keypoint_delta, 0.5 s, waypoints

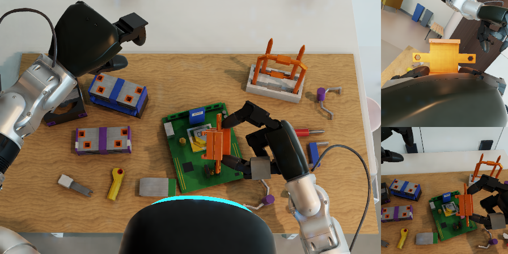R 45 693 265, -100 6 6, 2 -52 85, 40, tips -31 60 136, -31 107 128, -56 40 57. L -96 633 390, 43 82 38, 65 -57 51, 27, tips 2 65 132, 5 100 134, 43 42 57. Camera 859, -1 92 38, 100 1 0

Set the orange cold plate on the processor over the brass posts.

R481506492502427516504465447i500500500 L500500500503497503496503497i500499500
